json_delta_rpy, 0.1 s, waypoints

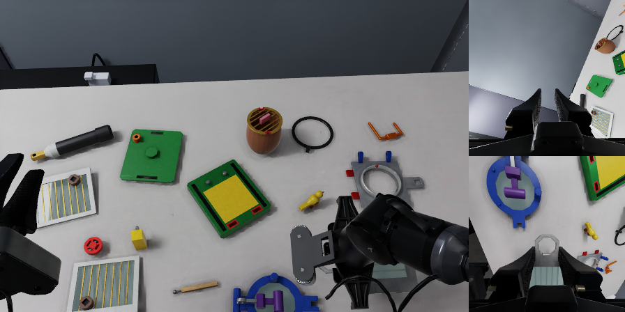R 234 -172 80, 19 -1 -98, 98 -4 19, 42. L 257 236 339, 97 -26 2, -7 -33 -94, 24. Camera -8 16 719, 59 -4 -81, -6 -100 0

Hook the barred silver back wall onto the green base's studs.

{"right": {"position": {"x": -14.7, "y": 8.1, "z": 28.1}, "rotation": {"roll": -2.6, "pitch": -6.6, "yaw": 16.2}, "grip": 0.00}, "left": {"position": {"x": 17.8, "y": -54.2, "z": 23.6}, "rotation": {"roll": 11.8, "pitch": -4.9, "yaw": -11.5}, "grip": 0.23}}
